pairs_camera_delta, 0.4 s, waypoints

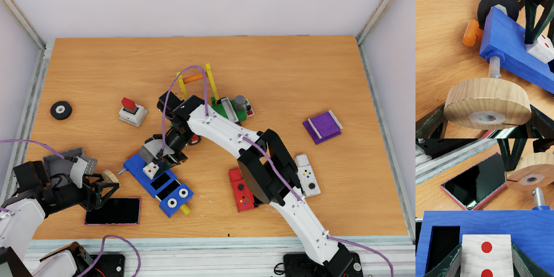R -155 87 833, -63 73 24, -70 -68 23, 36. L -273 120 819, 65 -19 74, 76 28 -59, 63. Camera 863, 1 -40 -92

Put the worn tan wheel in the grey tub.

R: position x=-3 y=+2 z=-3 rotation rx=-1.0 ry=-1.8 rz=-0.5 grip=-15 | L: position x=-3 y=+0 z=-16 rotation rx=+2.5 ry=+1.1 rz=+2.5 grip=-14
